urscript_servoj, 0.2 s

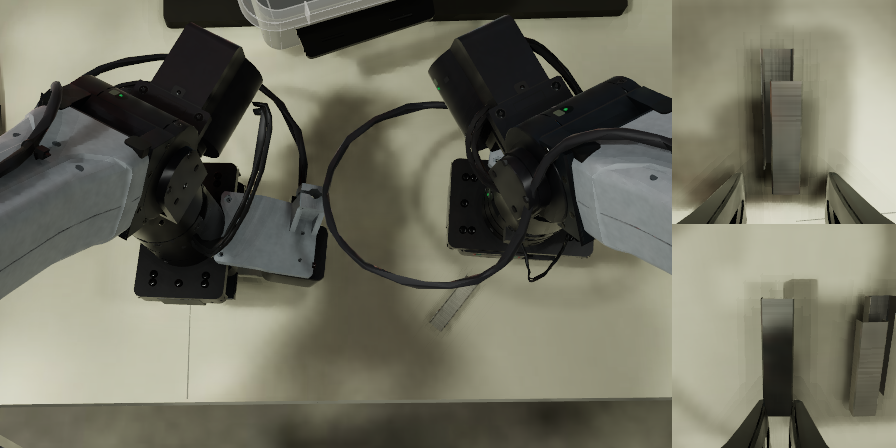R joints 29 86 43 -41 6 32, 227 -128 28, 15 -5 -99, -7 -100 4, 13. L joints -27 88 42 -41 9 66, 197 101 15, -2 -16 -99, -100 6 1, 41. Camera 10 17 713, 30 -1 -95, 1 -100 2
servoj([0.5003, 1.4950, 0.7562, -0.7237, 0.1106, 0.5591]) # right
rq_move(221) # right
servoj([-0.4755, 1.5277, 0.7259, -0.7146, 0.1500, 1.1521]) # left
rq_move(149) # left

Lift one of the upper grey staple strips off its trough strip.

servoj([0.4879, 1.5074, 0.7485, -0.6766, 0.0820, 0.4716]) # right
rq_move(236) # right
rq_move(151) # left
